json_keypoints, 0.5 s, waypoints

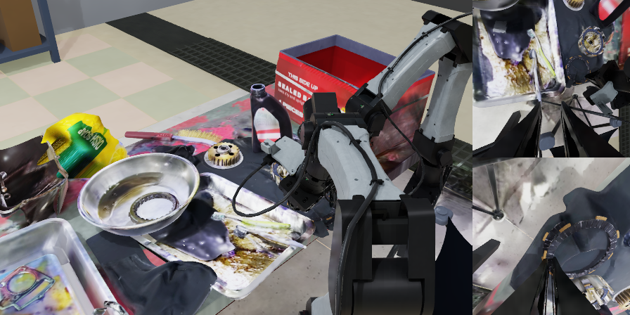R 158 -87 30, 12 9 -99, 83 53 15, 9. L 162 115 177, 37 -30 -88, -24 -95 22, 30. Camera -112 740 741, 46 -68 -57, -83 -55 0
{"right": {"points": [144.0, -98.7, 148.5, 146.4, -95.1, 27.7, 170.3, -79.8, 32.0]}, "left": {"points": [118.6, 150.0, 283.0, 156.5, 90.7, 182.6, 168.4, 138.4, 171.6]}}

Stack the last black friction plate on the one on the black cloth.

{"right": {"points": [146.0, -96.8, 141.0, 150.0, -93.6, 20.7, 166.8, -83.1, 23.2]}, "left": {"points": [118.5, 150.2, 283.0, 156.5, 90.8, 182.6, 168.4, 138.5, 171.5]}}
